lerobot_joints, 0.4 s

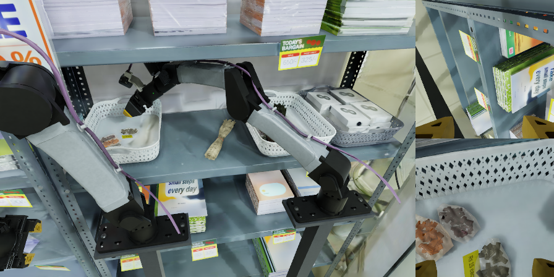R joints 43 158 150 -35 -33 -22, 436 287 106, 9 82 -57, 98 -16 -7, 58. L joints 103 107 55 -51 27 27, 22 482 5, 49 -11 -86, 85 -17 50, 39. Camera -348 139 521, 80 -13 -59, -16 -99 0
{"right_j1.pos": 42.6, "right_j2.pos": 157.7, "right_j3.pos": 149.8, "right_j4.pos": -34.9, "right_j5.pos": -33.1, "right_j6.pos": -21.6, "right_grip.pos": 62, "left_j1.pos": 102.5, "left_j2.pos": 107.0, "left_j3.pos": 54.8, "left_j4.pos": -51.3, "left_j5.pos": 27.1, "left_j6.pos": 27.0, "left_grip.pos": 42}

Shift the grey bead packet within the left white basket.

{"right_j1.pos": 42.6, "right_j2.pos": 157.8, "right_j3.pos": 149.9, "right_j4.pos": -34.6, "right_j5.pos": -32.8, "right_j6.pos": -21.5, "right_grip.pos": 62, "left_j1.pos": 102.5, "left_j2.pos": 107.0, "left_j3.pos": 54.8, "left_j4.pos": -51.3, "left_j5.pos": 27.1, "left_j6.pos": 27.0, "left_grip.pos": 43}
